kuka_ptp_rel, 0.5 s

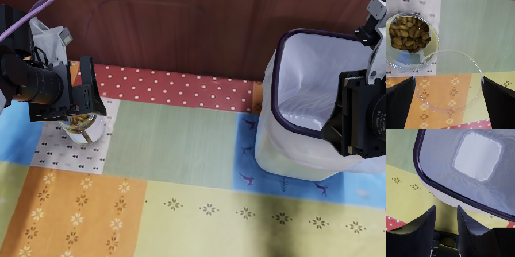R joints -6 70 95 -78 -13 -9, 242 -221 318, 61 17 -78, 16 -98 -9, 27. L joints 2 97 84 -53 18 -2, 369 191 160, 40 -29 -87, -5 -95 29, 86. Camera 58 -5 719, 43 -3 -90, -4 -100 2

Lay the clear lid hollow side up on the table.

R: PTP_REL {A1 7.89, A2 -9.79, A3 -12.16, A4 10.86, A5 -5.33, A6 2.27}
R: GRIP(26.5)
L: PTP_REL {A1 2.12, A2 -4.14, A3 -4.65, A4 -1.60, A5 13.12, A6 -1.80}
L: GRIP(74.7)
